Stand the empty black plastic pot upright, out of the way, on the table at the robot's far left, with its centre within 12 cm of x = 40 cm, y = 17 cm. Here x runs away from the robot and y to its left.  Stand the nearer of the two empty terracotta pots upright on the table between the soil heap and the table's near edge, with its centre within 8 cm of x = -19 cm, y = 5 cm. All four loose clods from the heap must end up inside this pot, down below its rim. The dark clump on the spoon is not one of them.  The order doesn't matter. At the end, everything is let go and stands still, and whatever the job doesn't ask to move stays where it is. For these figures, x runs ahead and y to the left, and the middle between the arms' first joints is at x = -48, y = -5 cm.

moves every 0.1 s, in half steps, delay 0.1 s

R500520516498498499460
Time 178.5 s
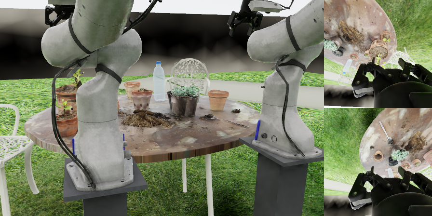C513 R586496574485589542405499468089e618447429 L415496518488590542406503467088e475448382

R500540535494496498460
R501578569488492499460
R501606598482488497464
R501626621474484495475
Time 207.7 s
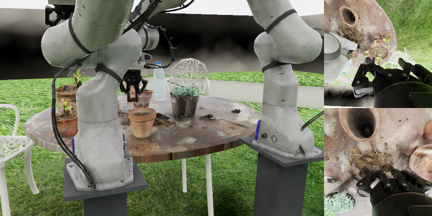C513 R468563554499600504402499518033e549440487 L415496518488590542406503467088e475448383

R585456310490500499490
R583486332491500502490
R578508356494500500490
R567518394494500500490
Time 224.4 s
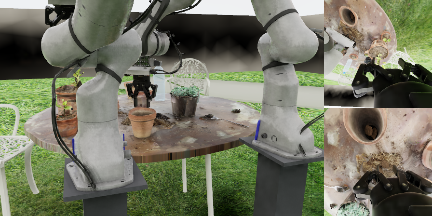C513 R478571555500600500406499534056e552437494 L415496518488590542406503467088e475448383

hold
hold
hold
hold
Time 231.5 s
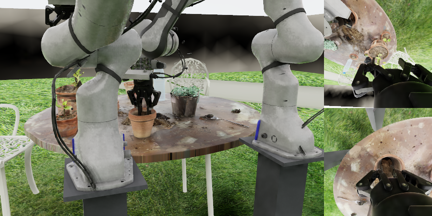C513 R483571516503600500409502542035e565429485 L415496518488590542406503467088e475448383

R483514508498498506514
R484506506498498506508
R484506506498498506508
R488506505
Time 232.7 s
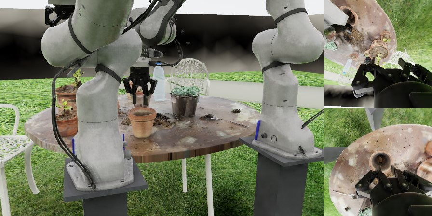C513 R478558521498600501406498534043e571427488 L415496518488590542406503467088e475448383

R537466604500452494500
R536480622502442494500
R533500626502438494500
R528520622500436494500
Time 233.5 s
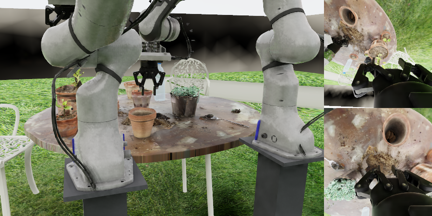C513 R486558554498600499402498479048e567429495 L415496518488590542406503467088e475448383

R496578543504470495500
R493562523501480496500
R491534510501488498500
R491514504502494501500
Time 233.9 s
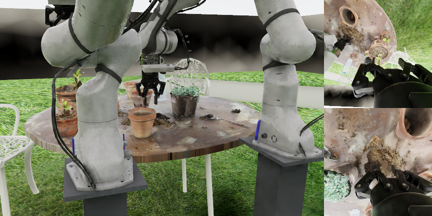C513 R487570561500600499407500464048e558434498 L415496518488590542406503467088e475448383

R493502502
R496496501
R498496499
R500496500
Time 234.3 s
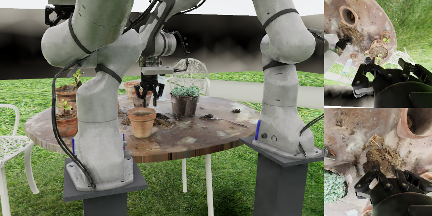C513 R486572562500600500408500462048e556436498 L415496518488590542406503467088e475448383

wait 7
R501518498500496500500
R500538500500492500500
R500556500500490500500
R501570502499490498500
R503562503499494498500
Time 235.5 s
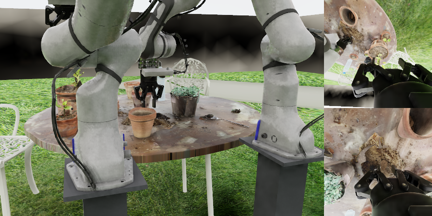C513 R485574561499600500409500458048e554437498 L415496518488590542406503467088e475448383

R503550505
R498530506
R494518507
R494510507500500500460
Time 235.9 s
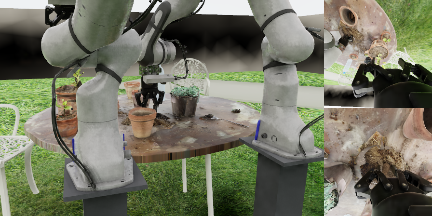C513 R487580561501600500410501457048e551439499 L415496518488590542406503467088e475448383

R494510507500500500460
R495510505500500500460
R497512503500500500465
R497512503500500500471
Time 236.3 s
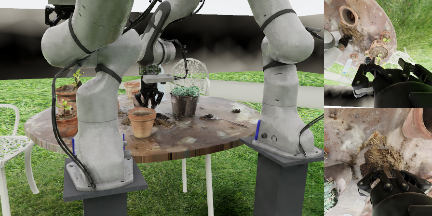C513 R486580561500600500410500456028e551439499 L415496518488590542406503467088e475448383

R497512503500500500471
R497510503500500500471
R497510503
R499508504
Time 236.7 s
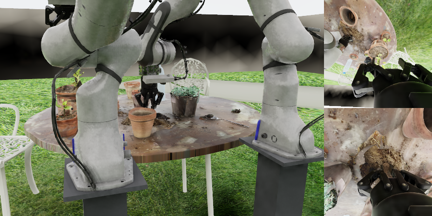C513 R486581561500600500410500456028e551440500 L415496518488590542406503467088e475448383

R499508504
R499508504
R499508504
R499508504
R499508504
R499508504
R499482502
R498456501
R497426487
R500402471
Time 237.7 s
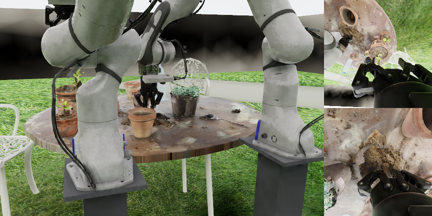C513 R485580562499600500410499456028e551439500 L415496518488590542406503467088e475448383

R504384433
R507378400
R513388366
R519402343497504497490
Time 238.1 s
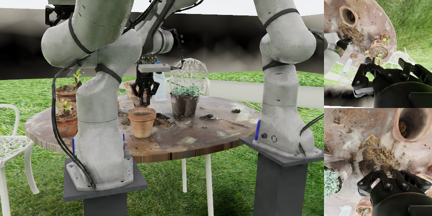C513 R480567556499600502411500455028e558434496 L415496518488590542406503467088e475448383

R525432330497504497490
R527456329497504497490
R530486349497504495490
R529506367497504495490
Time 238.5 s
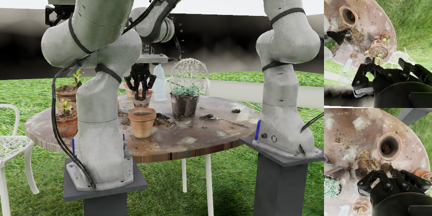C513 R478558533498600501411499455028e568428491 L415496518488590542406503467088e475448383

R529514406
R526514437
R524506465
R521498483
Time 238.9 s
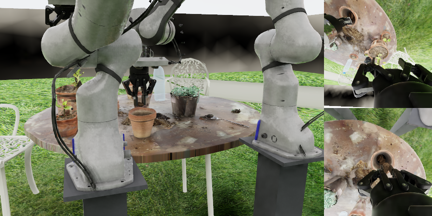C513 R479560519500600499411500455028e570427489 L415496518488590542406503467088e475448383

R520494489
R519492491
R519492491
R519492491
R517492492
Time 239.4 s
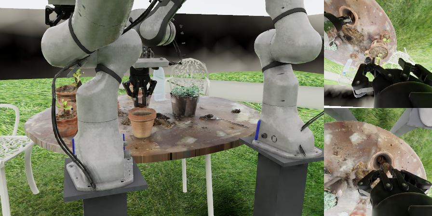C513 R479561518501600500410500456028e571427489 L415496518488590542406503467088e475448383

R514492494
R511492499
R506494502
R501498502
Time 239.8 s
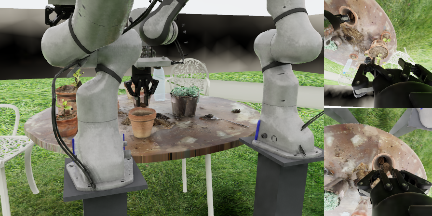C513 R481560517500600500410500457028e573426489 L415496518488590542406503467088e475448383

hold
R498502501
R498504501
R498504501
R498504501
R497504503
R497504503
R497504503
R497504503
R497502503
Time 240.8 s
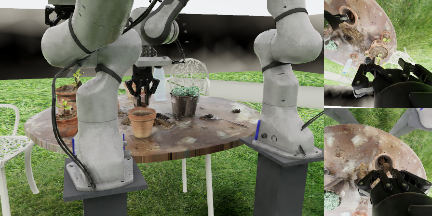C513 R482560517500600500410500457028e574426489 L415496518488590542406503467088e475448383

R496500501
R496500501
R496498501
R496498501
R498518501
R499538502
R503560503
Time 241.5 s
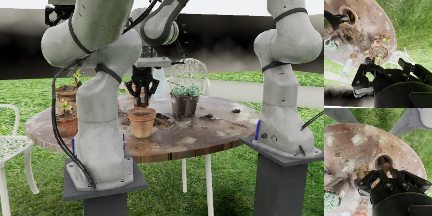C513 R481561517500600500410500457028e572426489 L415496518488590542406503467088e475448383

R504576501
R507572498
R507562496
R506540493
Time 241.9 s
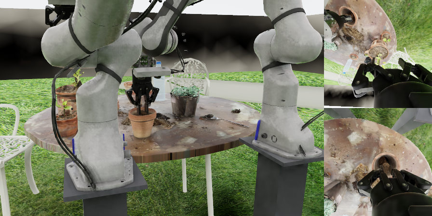C513 R481570518501600502410502457028e566429487 L415496518488590542406503467088e475448383

R506520493
R504508493495498503514
R502502492495498503507
R505500491495500503507
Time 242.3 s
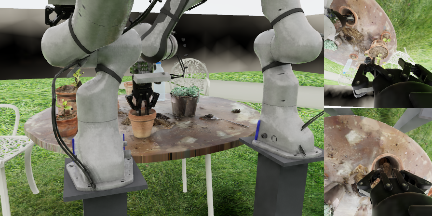C513 R481573519501600503410502457031e562431486 L415496518488590542406503467088e475448383

R505502491
R506472493
R505444495
R505398495
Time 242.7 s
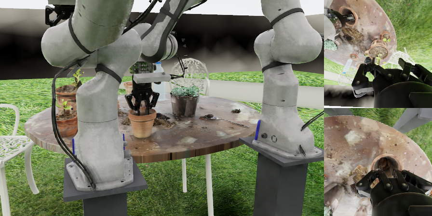C513 R481573518500600501410501457035e564430487 L415496518488590542406503467088e475448383

R512362495
R515340498499502498540
R515334498499502498540
R518360497499504498540
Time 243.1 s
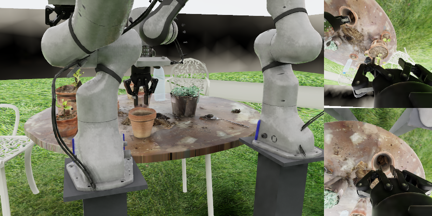C513 R480556518499600500411499455042e574426490 L415496518488590542406503467088e475448383

R517390499501504496540
R516436500502504494531
R516468502504504493522
R513490504504504493512
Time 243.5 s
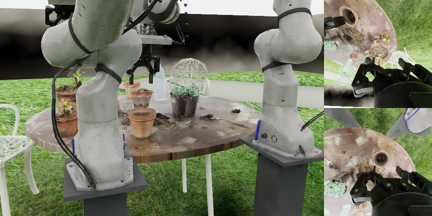C513 R480540517497600498411497455081e586423493 L415496518488590542406503467088e475448383

R511496505504504493500
R509498505504504493500
R509498505504504493500
R505496504504504495500
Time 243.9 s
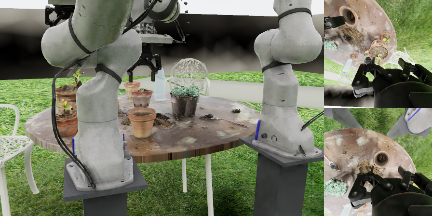C513 R481540517498600499411498455089e587423493 L415496518488590542406503467088e475448383

R501496502
R499496502
hold
hold
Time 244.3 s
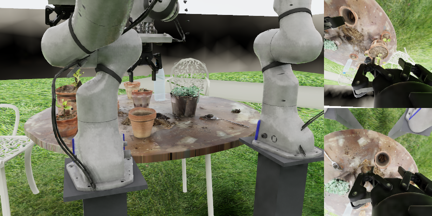C513 R482540517500600500410500457089e587423493 L415496518488590542406503467088e475448383

hold
hold
hold
hold
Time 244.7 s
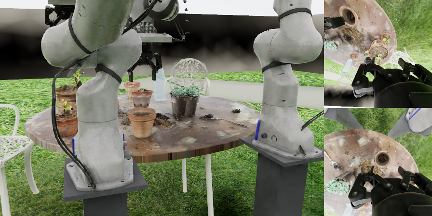C513 R482539518500600500410500457089e587423493 L415496518488590542406503467088e475448383

hold
hold
hold
hold
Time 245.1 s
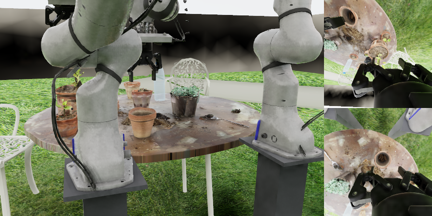C513 R482539518500600500410500457089e587423493 L415496518488590542406503467088e475448383

hold
hold
hold
hold
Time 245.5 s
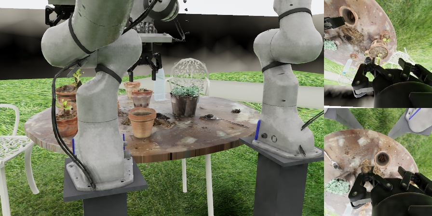C513 R482539518500600500410500457089e587423493 L415496518488590542406503467088e475448383

done
